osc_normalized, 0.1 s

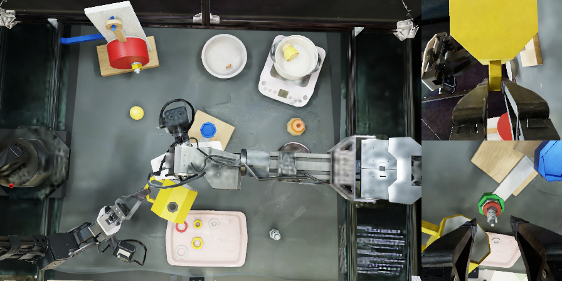R 7 20 141, 0 -1 -100, 29 -96 1, 40. L -66 134 122, 57 -82 -5, 6 9 -99, 13. Camera 3 -17 860, 9 -1 -100, 3 -100 1

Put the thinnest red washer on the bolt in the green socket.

[-0.030, -0.037, 0.067, -0.013, -0.001, 0.148, 0.05, 0.000, 0.000, 0.000, 0.000, 0.000, 0.000, 1.00]
